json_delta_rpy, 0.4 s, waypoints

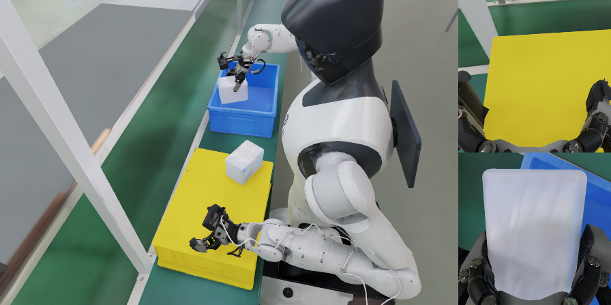R 380 -473 271, 42 19 -89, 40 -92 0, 100. L 353 246 215, 95 -13 -27, -14 -99 1, 120. Camera 176 645 1042, 13 -66 -74, -98 -19 0

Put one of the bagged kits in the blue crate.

{"right": {"position": {"x": -38.6, "y": -146.3, "z": -19.6}, "rotation": {"roll": -0.3, "pitch": 0.2, "yaw": -25.5}, "grip": 0.53}}
